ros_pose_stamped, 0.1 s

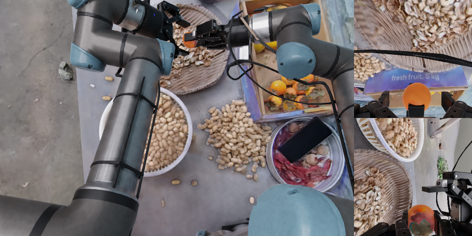R 660 -91 205, 14 87 -48, 7 47 88, 39. L 661 -79 209, -14 -78 -62, 98 -18 0, 82. Camera 354 39 884, 13 -9 -99, -13 -99 7
right_pose: {position: {x: 0.6597, y: -0.0910, z: 0.2052}, orientation: {x: 0.069, y: 0.857, z: 0.508, w: 0.042}}
right_gripper: {position: 0.0389}
left_pose: {position: {x: 0.6609, y: -0.0787, z: 0.2090}, orientation: {x: 0.689, y: 0.576, z: -0.336, w: 0.282}}
left_gripper: {position: 0.0817}

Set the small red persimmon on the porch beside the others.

right_pose: {position: {x: 0.6611, y: -0.0881, z: 0.2060}, orientation: {x: 0.076, y: 0.853, z: 0.515, w: 0.043}}
right_gripper: {position: 0.0000}
left_pose: {position: {x: 0.6598, y: -0.0860, z: 0.2047}, orientation: {x: 0.690, y: 0.576, z: -0.336, w: 0.283}}
left_gripper: {position: 0.0823}
